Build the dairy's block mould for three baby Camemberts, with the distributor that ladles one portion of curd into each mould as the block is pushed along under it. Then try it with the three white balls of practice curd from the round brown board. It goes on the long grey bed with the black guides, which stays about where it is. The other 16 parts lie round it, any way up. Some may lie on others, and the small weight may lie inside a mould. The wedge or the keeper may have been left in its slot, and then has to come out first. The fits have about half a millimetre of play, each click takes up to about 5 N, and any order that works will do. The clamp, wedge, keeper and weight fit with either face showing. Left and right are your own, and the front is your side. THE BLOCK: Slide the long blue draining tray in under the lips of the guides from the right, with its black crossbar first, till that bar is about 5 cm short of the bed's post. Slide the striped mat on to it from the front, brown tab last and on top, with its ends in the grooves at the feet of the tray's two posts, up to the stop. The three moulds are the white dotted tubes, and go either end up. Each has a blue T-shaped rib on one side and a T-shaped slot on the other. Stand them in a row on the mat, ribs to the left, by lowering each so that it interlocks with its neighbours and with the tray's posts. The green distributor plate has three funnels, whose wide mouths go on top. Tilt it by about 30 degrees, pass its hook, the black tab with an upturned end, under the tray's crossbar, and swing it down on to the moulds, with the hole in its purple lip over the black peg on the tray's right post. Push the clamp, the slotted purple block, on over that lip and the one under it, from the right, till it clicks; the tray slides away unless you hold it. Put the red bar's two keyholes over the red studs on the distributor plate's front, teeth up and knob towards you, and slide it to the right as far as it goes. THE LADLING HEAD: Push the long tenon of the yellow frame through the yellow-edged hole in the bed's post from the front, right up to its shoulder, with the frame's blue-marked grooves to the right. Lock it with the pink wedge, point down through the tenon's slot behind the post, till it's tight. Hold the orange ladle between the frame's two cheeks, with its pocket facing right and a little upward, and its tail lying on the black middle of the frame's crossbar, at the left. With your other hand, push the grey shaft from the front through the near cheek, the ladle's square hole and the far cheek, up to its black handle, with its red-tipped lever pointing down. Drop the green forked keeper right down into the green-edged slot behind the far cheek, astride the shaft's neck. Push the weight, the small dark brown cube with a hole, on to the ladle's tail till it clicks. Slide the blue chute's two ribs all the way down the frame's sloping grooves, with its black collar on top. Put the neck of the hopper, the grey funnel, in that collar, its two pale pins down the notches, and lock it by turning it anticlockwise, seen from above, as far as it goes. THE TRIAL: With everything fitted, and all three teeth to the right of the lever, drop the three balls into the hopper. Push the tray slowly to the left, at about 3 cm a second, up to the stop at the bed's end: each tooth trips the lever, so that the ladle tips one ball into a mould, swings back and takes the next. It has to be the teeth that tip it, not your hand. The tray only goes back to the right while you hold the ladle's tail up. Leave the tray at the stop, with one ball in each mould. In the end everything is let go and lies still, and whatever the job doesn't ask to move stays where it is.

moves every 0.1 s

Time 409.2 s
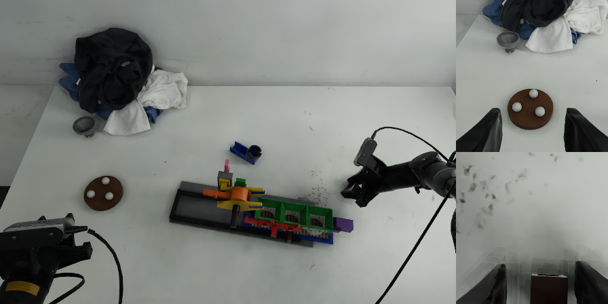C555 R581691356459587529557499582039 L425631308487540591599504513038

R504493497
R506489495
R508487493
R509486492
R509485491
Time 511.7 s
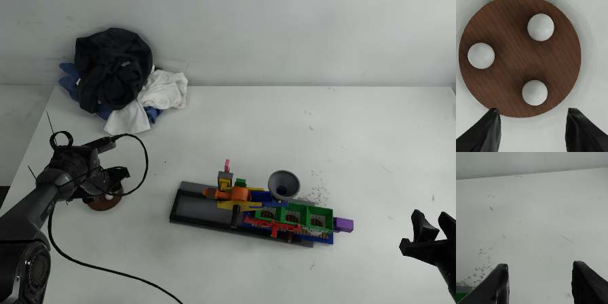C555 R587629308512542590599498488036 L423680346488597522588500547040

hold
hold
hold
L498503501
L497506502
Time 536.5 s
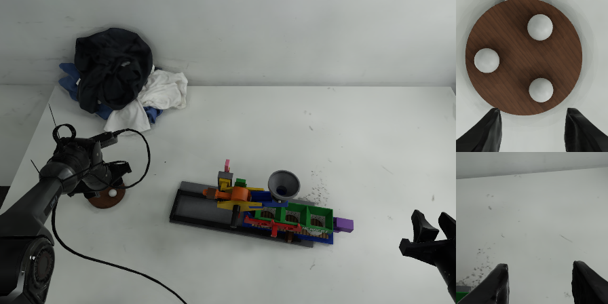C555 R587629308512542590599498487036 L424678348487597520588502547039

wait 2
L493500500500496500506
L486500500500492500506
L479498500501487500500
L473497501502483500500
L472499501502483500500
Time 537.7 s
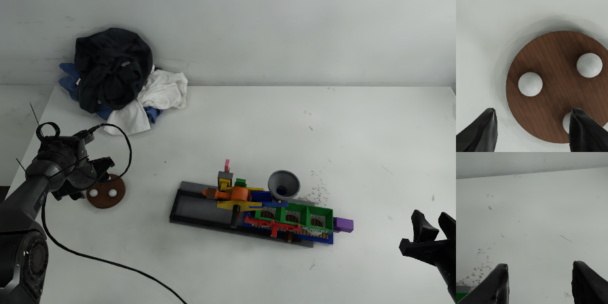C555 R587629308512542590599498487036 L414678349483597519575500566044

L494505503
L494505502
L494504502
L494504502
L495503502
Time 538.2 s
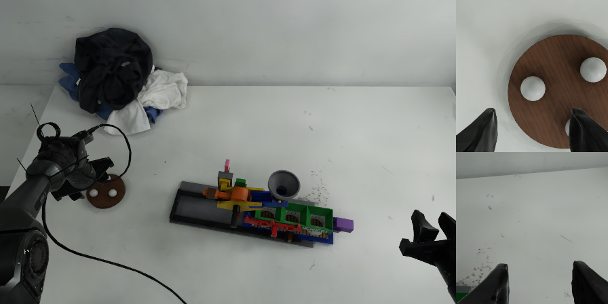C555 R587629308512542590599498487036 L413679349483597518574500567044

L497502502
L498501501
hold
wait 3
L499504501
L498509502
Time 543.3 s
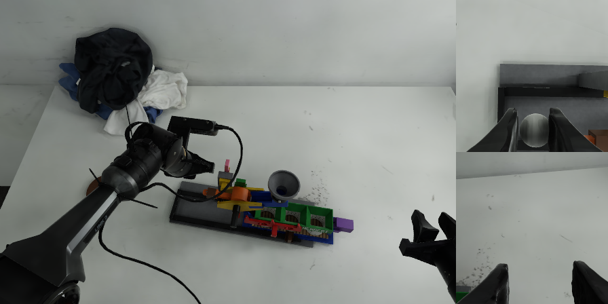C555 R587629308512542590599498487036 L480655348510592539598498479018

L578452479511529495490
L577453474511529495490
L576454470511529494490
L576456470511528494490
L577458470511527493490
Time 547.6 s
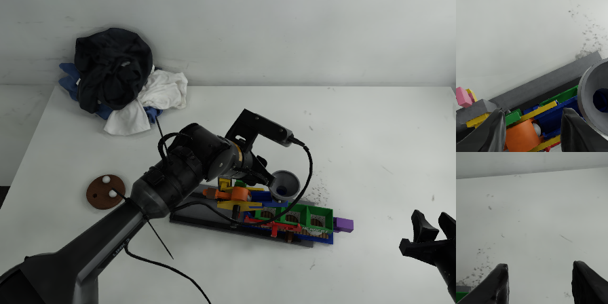C555 R587629308512542590599498487036 L508637340533583544583496445036

L422527530493473502505
L422528527493473502500
L422530522493472501500
L421531519493472501500
L420531513493472501500
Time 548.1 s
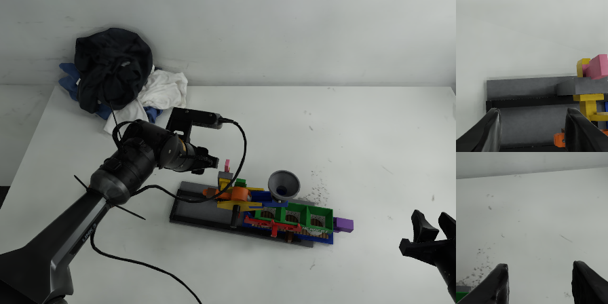C555 R587629308512542590599498487036 L477648349515588544598494480039

L420531509493472501500
L420533503493472501500
L420534499492471501500
L421538495491471501500
L423540493490472501500
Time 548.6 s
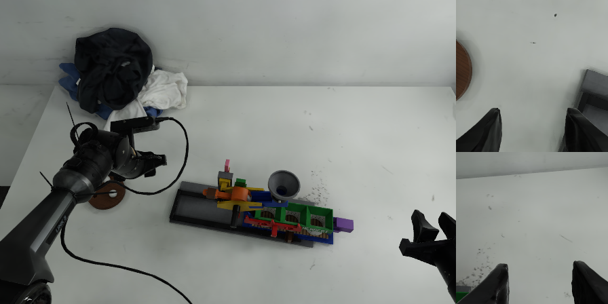C555 R587629308512542590599498487036 L446660349498593537598494519039

L432543494490475501500
L440546496489477501500
L455541498491483501500
L466536499493488501500
L479528500495493501500
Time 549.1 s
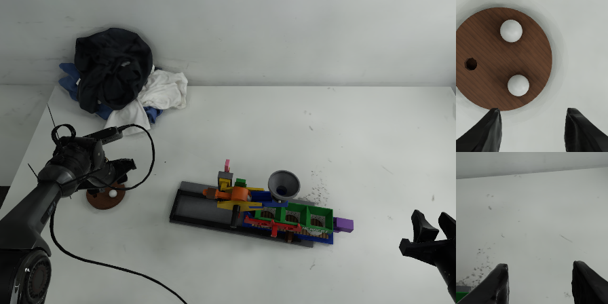C555 R587629308512542590599498487036 L427674349490596526590498543039

L486524500497495501500
L491518499497497501500
L493513498498498501500
L493510497
L494509497
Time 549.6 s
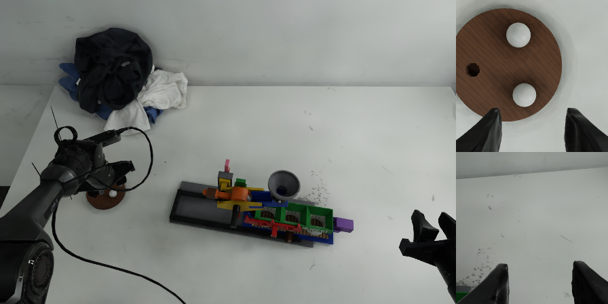C555 R587629308512542590599498487036 L426677350489596526589498545039

L494508497497499501500
L494508496497499501500
L495507497
L497504497
L498502498
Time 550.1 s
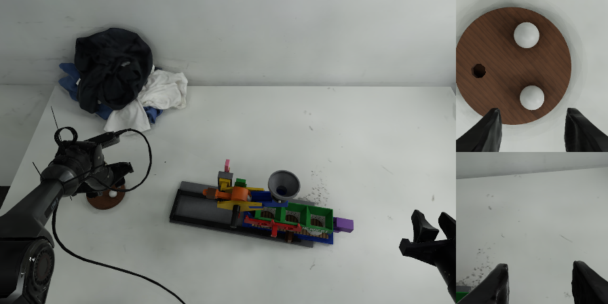C555 R587629308512542590599498487036 L425679349488596524589499546039

L499501498
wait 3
L500503499
L500506499
L500508499
L499509500
L498511504
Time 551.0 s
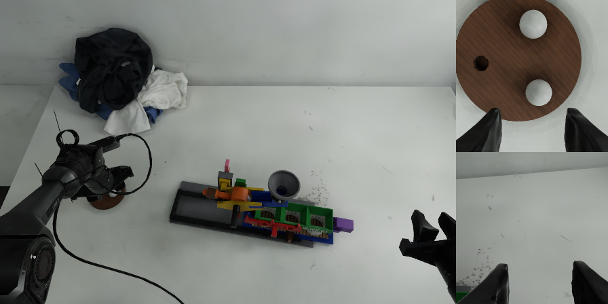C555 R587629308512542590599498487036 L424682347488597521589501546039

L498514507
L497516509
L497517509
L498513508
L499509507
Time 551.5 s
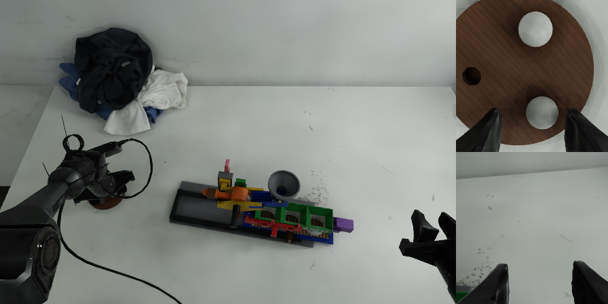C555 R587629308512542590599498487036 L423689349488597521589501546039

L500505506
L500502506
L500500505
L500499504
L500499504502500499470
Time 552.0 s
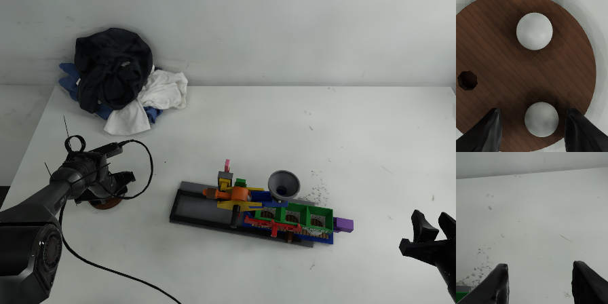C555 R587629308512542590599498487036 L423690349488597521589501546033

L500498504502500499470
L500499504502500500483
L501499503501500500491
L501499502501500500491
L501500501500500500491
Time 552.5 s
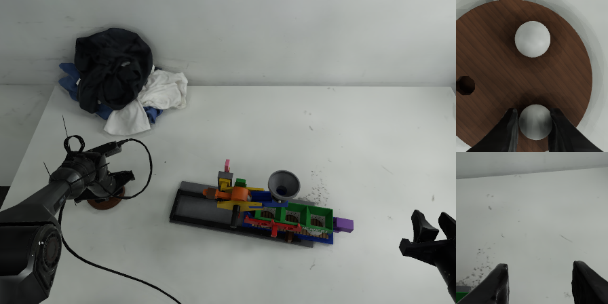C555 R587629308512542590599498487036 L423690350488597523589500546019

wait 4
L500491499
L500483498
L504471499500502500490
L509461501500504500490
L529457508503511500490
L549457514505518500490
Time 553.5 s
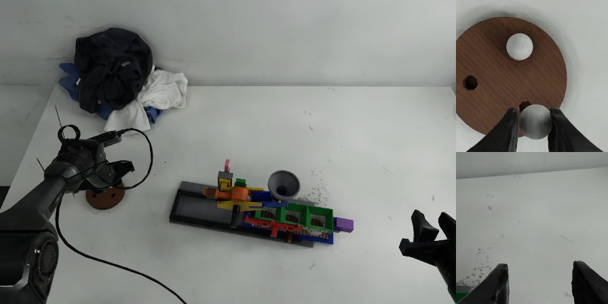C555 R587629308512542590599498487036 L427679352489596525591500542019

L564455514508523500490
L568451511510525500490
L567447506511524499490
L565445503511524499490
L565445498511523499490
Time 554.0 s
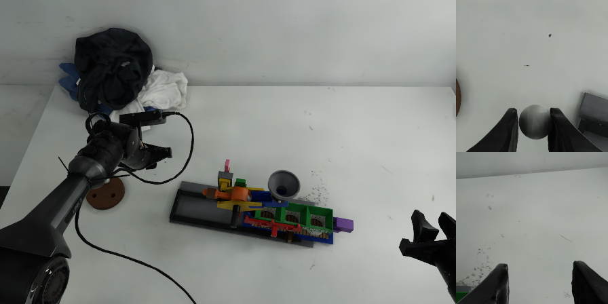C555 R587629308512542590599498487036 L453661358500592540599495510019

L566445495512523499490
L567448490511523498490
L568450488511524498490
L569454484510525498490
L570456481509525499490
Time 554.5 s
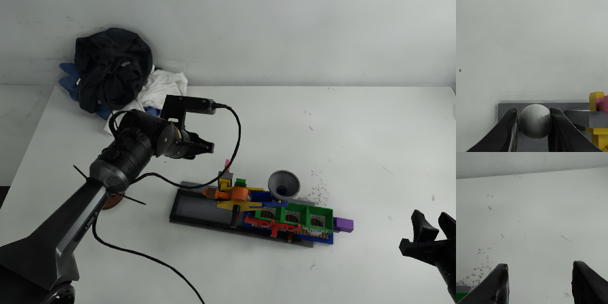C555 R587629308512542590599498487036 L481643356517584551597494477019

L570458475508525499490
L570460472508525499490
L568465467507525499490
L567468464507525499490
L566484461504525501490
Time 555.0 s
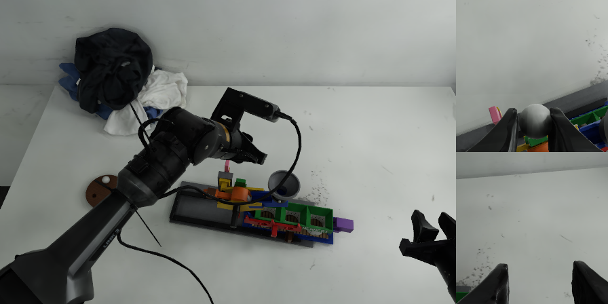C555 R587629308512542590599498487036 L509628345537578551584496445019

L566497459502525503490
L555517466498520505490
L543529474496516507490
L526531484496510506490
L515528491498506504490
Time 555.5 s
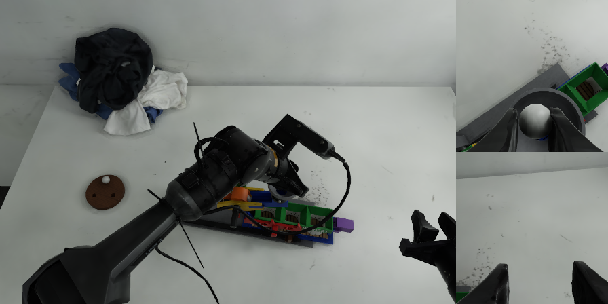C555 R587629308512542590599498487036 L528635334543581540569499428019

L507520495499503501490
L505515497
L504509498
L503503498
L503500497
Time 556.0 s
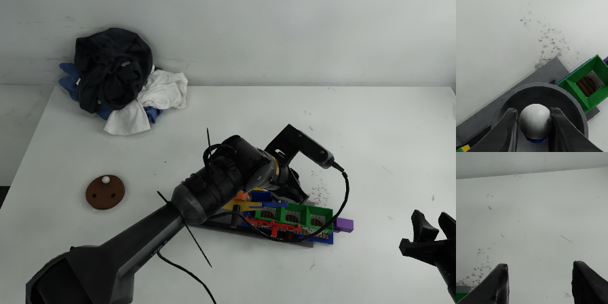C555 R587629308512542590599498487036 L529640334542582539569499427019

L502500497
L502500497
L502499497
L502498497
L501498498
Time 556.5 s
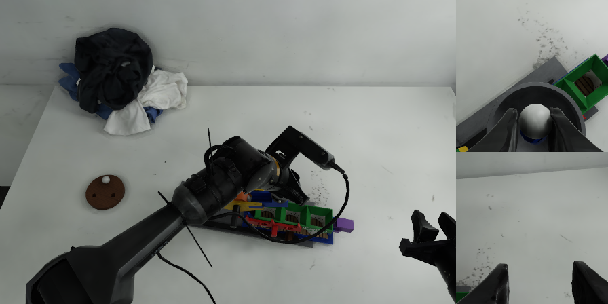C555 R587629308512542590599498487036 L529641333543582538568499427019

L501498499
hold
hold
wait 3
L500499500501500500514
L500498500501500500512
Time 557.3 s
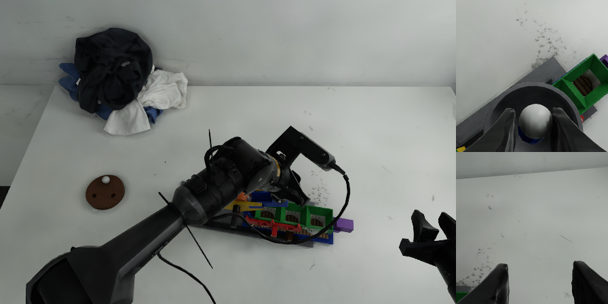C555 R587629308512542590599498487036 L530641333543582538568499426021

L500499500501500500508
hold
hold
hold
hold
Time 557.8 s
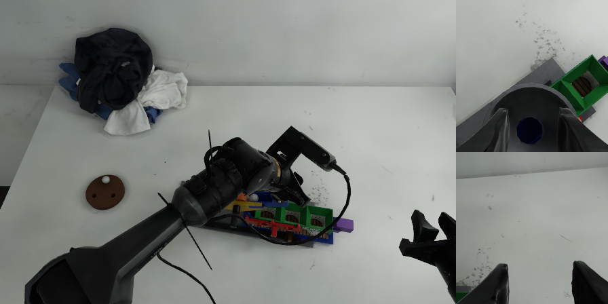C555 R587629308512542590599498487036 L530640333544581538567499426030

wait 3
L497493501
L495486501499498500500
L481484507499495500500
L468484512498491500500
L450492522497484500500
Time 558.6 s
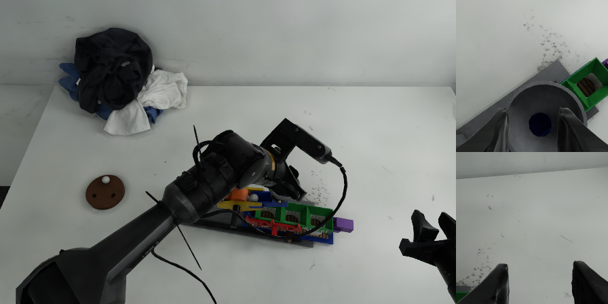C555 R587629308512542590599498487036 L525635335543581541570499429030

L436500529496479501500
L428511533494476501510
L426518534493475502510
L427523532492475502506
L428525531493475501500
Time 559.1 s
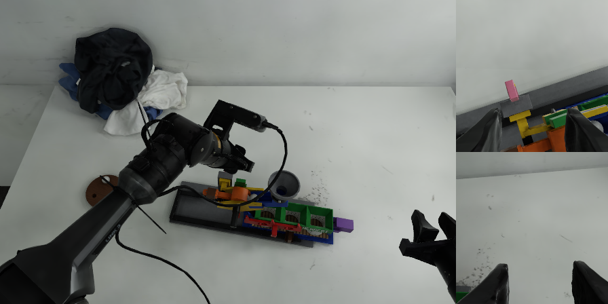C555 R587629308512542590599498487036 L498640347527585546589496455039

L428527527493475501500
L427528525493474501500
L426528521492474501500
L424528517492474501500
L424531512492474500500
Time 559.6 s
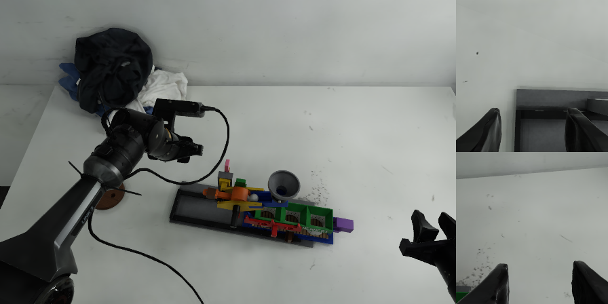C555 R587629308512542590599498487036 L468650356509589544599496488039

L423534509492474500500
L424536505491474500500
L424537503491473500500
L426541501490474500500
L427543501490474499500
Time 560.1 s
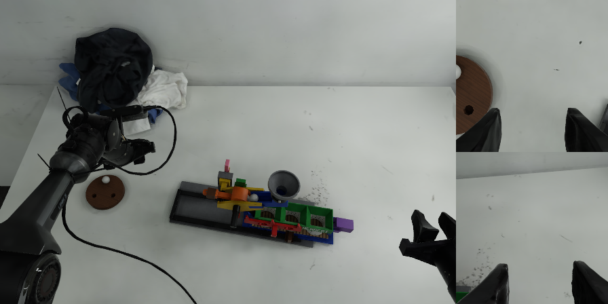C555 R587629308512542590599498487036 L438662358495593535597496523039

L436543502490477499500
L445540503491480499500
L460533504494486499500
L471526506496490499500
L481521506498494500500
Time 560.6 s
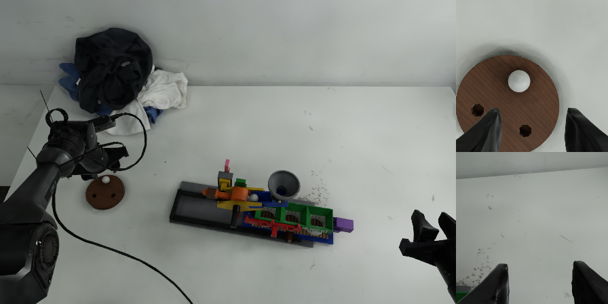C555 R587629308512542590599498487036 L421675359489596525590499543039

L488518506499495500500
L492513504499497500500
L494509502
L494506500
L495505500
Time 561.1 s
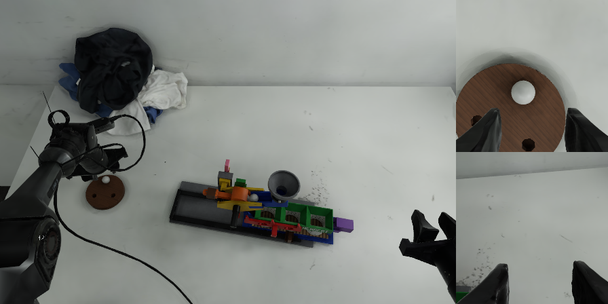C555 R587629308512542590599498487036 L420678360489596524589499545039

L495505500
L496504500
L497502500
hold
hold
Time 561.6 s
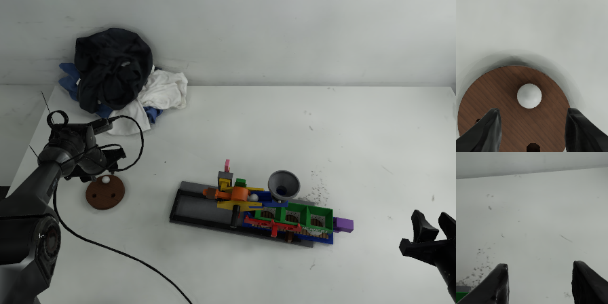C555 R587629308512542590599498487036 L418679360488597523589500546039

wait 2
L499503499
L498505499
L497508499
L497510498
L498513498
L498514499
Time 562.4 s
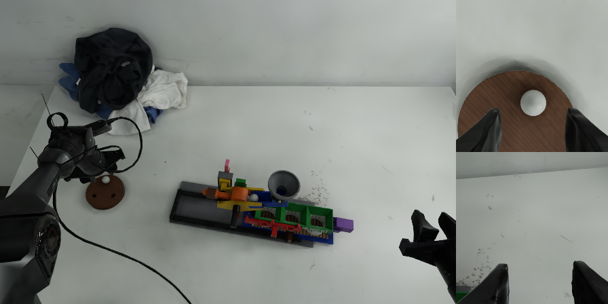C555 R587629308512542590599498487036 L417681360488596524588499547039

L499515501
L499515501
L499516501
L498516501
L498514500
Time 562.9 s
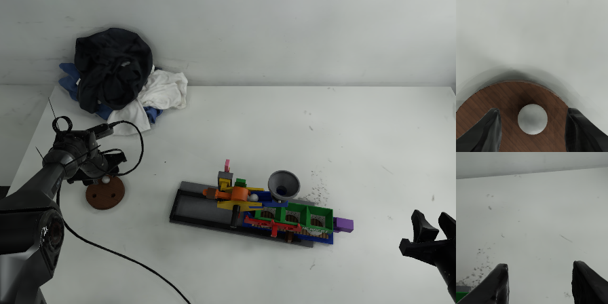C555 R587629308512541590599498487036 L417687361488596524588499547039

L499511499
L500508499
L500506498
L500505498
L500504498
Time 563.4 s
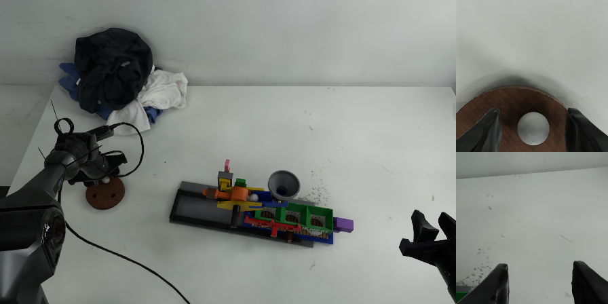C555 R587629308512541590599498487036 L416689362488596524588499547039

L500503497499500500470
L500503497499500500470
L500502497499501500482
L500502497499500500492
L500502498500500500492
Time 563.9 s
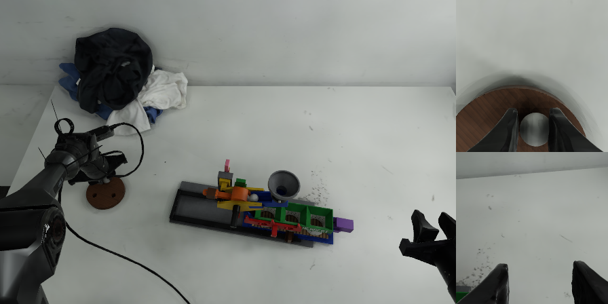C555 R587629308512541590599498487036 L416689362488596524588499547018

L500502498500500500492
L500502498
L500502498
L500502498
L500502498
L500502498
L500502498
L500501498
L500501498
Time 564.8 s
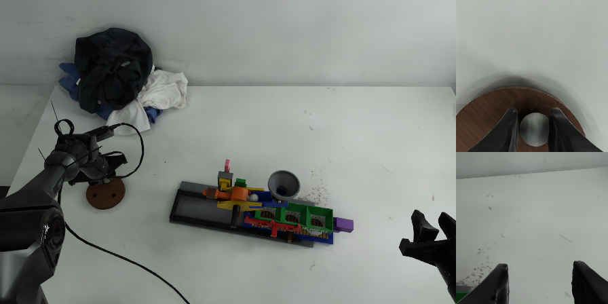C555 R587629308512541590599498487036 L416689362488596525588499547018

L500501498
L500501498
L500501498
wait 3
L500490501
L501479503502500500490
L505467504502502500490
L508456507504503500490
L530451515507510500490
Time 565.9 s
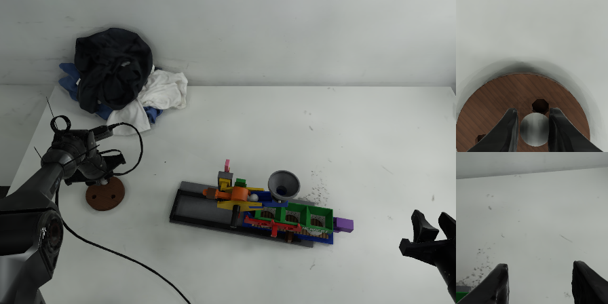C555 R587629308512541590599498487036 L417684359488597521589501546018

L551451521510517500490
L570453517511522500490
L580454512510524499490
L580453503510525499490
L579452497510525498490
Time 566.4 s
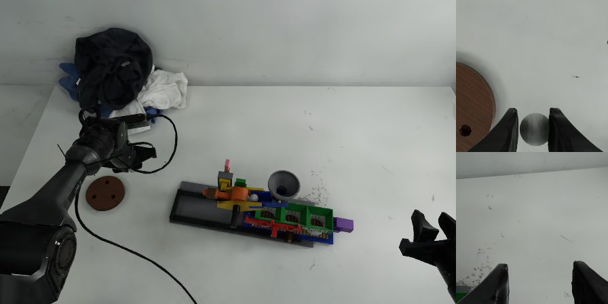C555 R587629308512541590599498487036 L438673361494596528598500521018

L578451492511525498490
L577451488511524497490
L577453486510524497490
L577454484510525496490
L577453482510525495490
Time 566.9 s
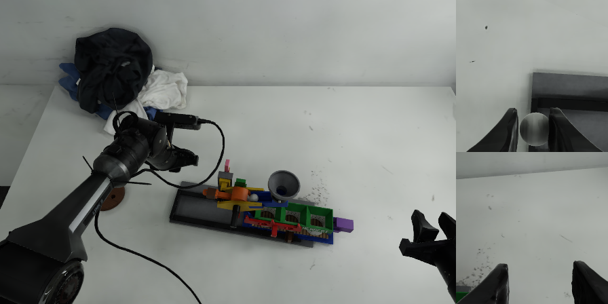C555 R587629308512541590599498487036 L470659354507593536599499484018

L578451481511525495490
L578450477512525494490
L577451474511525494490
L574451470511525493490
L573451467511525493490
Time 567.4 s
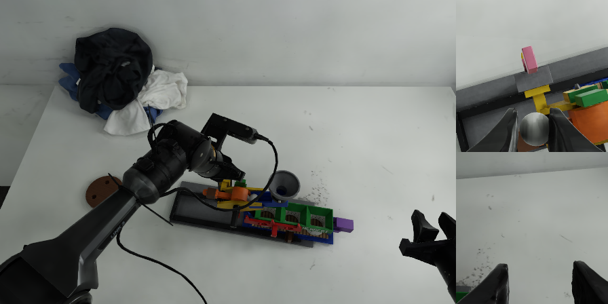C555 R587629308512541590599498487036 L497648343522590539588499452018

L574453467510524492490
L576456468510524492490
L569464477509520492490
L563475486507516493490
L547489494505511494490
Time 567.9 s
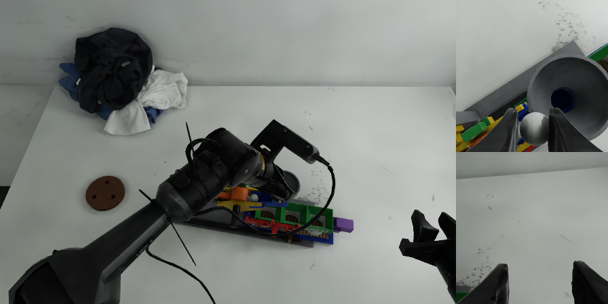C555 R587629308512541590599498487036 L522639334537585538571501430018

L535497497504507494490
L522499499504504494490
L517497500504502493490
L514492500504502494490
L513487500503502494490
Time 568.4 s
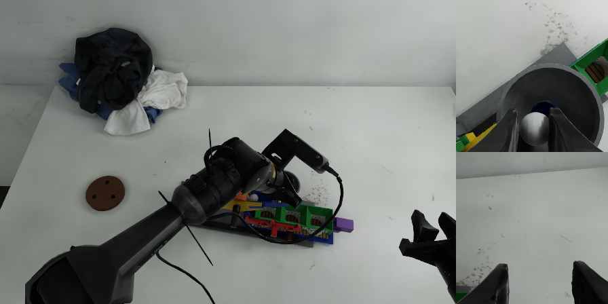C555 R587629308512541590599498487036 L526644333538585537569501427018

L513484499503502494490
L512484500503502494490
L512484500503501494490
L512484500504501494490
L510485500503501494490
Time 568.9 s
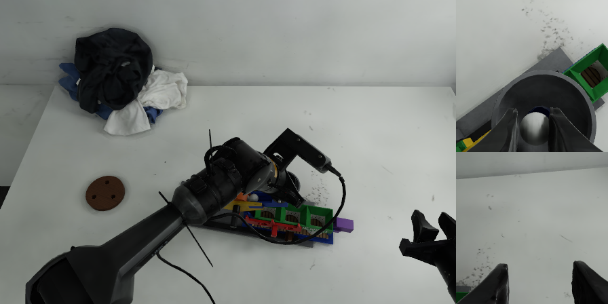C555 R587629308512541590599498487036 L528642333541583538568500427018

L507489500502501496490
L503491500
L501494500
L500497499
hold
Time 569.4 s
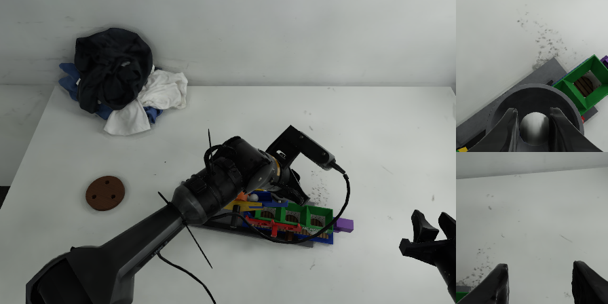C555 R587629308512541590599498487036 L530640333543582538568499426018

hold
hold
hold
hold
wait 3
L499501500500500500514
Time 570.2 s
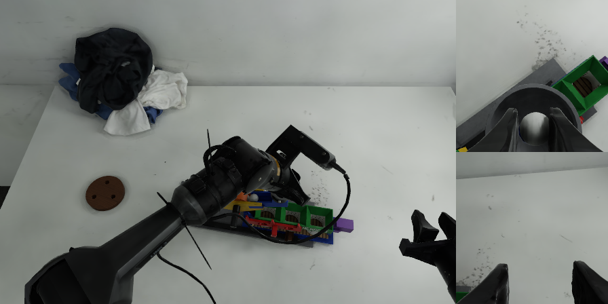C555 R587629308512541590599498487036 L530640333544581539567499426020

L499501500500500500512
L499501500500500500509
hold
L500502501
hold
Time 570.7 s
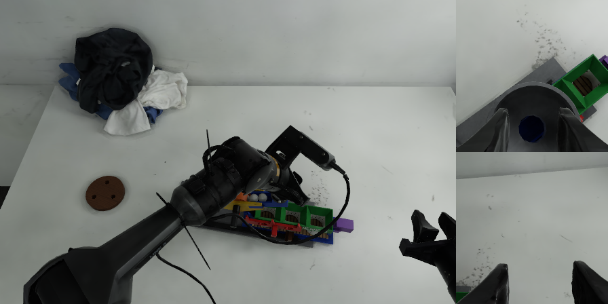C555 R587629308512541590599498487036 L529640333543581539567499426029

hold
hold
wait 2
R508501506500502497463 L497493501
R516503511500504494463 L495486501
R529505522499506486478 L483479506501496499500
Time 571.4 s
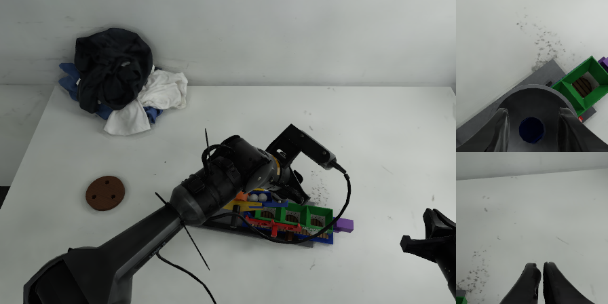C555 R590629310515541590599496485001 L529638333544581539567499426029

R541508531499507479500 L472475509502494498500
R546517542497503472500 L452473514504489497506
R546524550496498468500 L438474516505487497506
R533532547495491473500 L428476515506485496500
R516531533495488482500 L450482511505489497500
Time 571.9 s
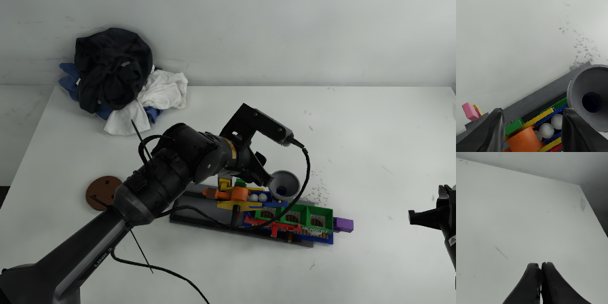C555 R605638326530539587592463484000 L511629338542577548576500435035

R504543531492481488500 L449483509505489497500
R490557525490475495500 L442484504506487497500
R480569520489470500500 L428484501507484497500
R469569506489469509500 L422484496509482496500
R462564496490470515500 L422486491510482496500
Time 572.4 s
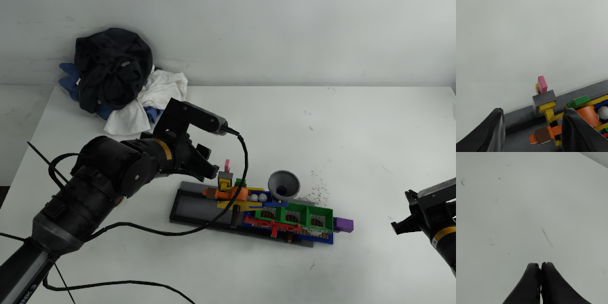C555 R601663335499551586588459525000 L483621338534570563588501453035

R458554485490473521500 L423492485510482497500
R455547478491475524500 L424495481510481497500
R460534475492479523500 L426500475511481498500
R464524475494483522500 L428503470511480498500
R469514479495488518500 L431509465512480499500
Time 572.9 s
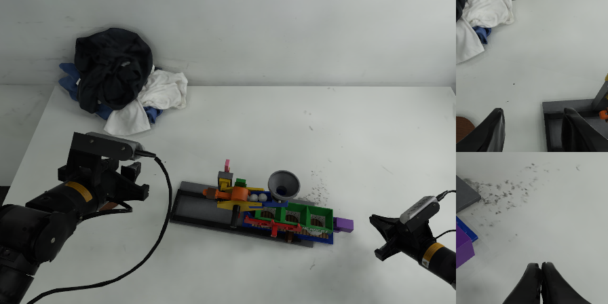C555 R586679328461554575583486554000 L455621330519560578597501475035

R472509483496491515500 L433514461512479500500
R478505490498495509500 L441518461512480501500
R482504495499498505500 L448521462511481501500
R488503497499499503500 L461518470509484502500
R493502499 L470516476508488502500
